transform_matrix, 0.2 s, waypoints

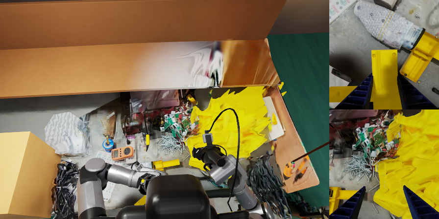R 385 -205 185, 65 14 -74, 13 -99 -8, 74. L 235 76 81, 25 20 -95, 59 -81 -2, 45. Camera 26 9 1241, 49 -3 -87, -6 -100 0
right matrix: 0.745 0.127 0.655 0.385 0.044 -0.989 0.141 -0.205 0.666 -0.076 -0.743 0.185; gripper: 0.074
left matrix: 0.767 0.592 0.247 0.235 0.556 -0.806 0.204 0.076 0.320 -0.019 -0.947 0.081; gripper: 0.045

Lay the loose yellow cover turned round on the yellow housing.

right matrix: 0.745 0.126 0.655 0.385 0.045 -0.989 0.139 -0.205 0.666 -0.074 -0.743 0.185; gripper: 0.073
left matrix: 0.532 0.831 0.162 0.247 0.781 -0.555 0.285 0.066 0.327 -0.024 -0.945 0.083; gripper: 0.030
